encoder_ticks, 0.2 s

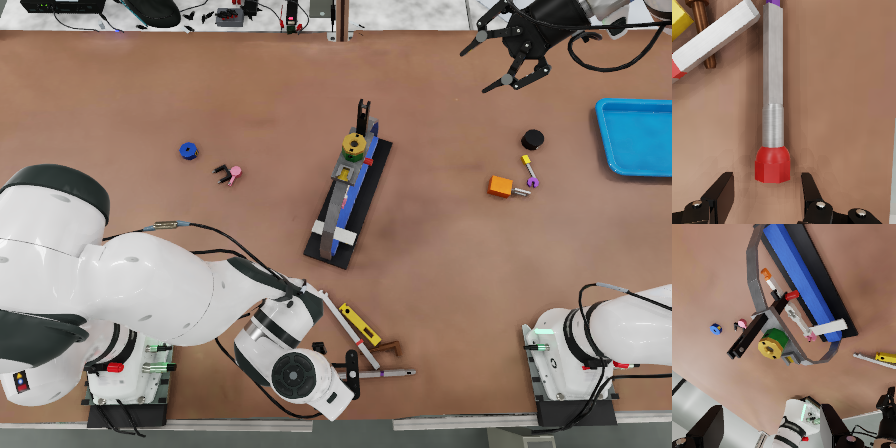R joints 12 -18 5 -119 44 104 54, 414 -214 485, -9 66 -75, -75 -54 -39, 70. L joints -71 19 -24 -145 38 166 -41, -80 62 29, 1 -11 -99, -100 -4 -1, 50. Camera -88 36 1046, 36 0 -93, -1 -100 0
2188,1845,2100,698,2552,3230,2664,70,1246,2269,1770,401,2479,3936,1577,50

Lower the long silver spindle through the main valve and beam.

2188,1845,2099,698,2552,3230,2664,70,1229,2300,1788,422,2490,3942,1570,51
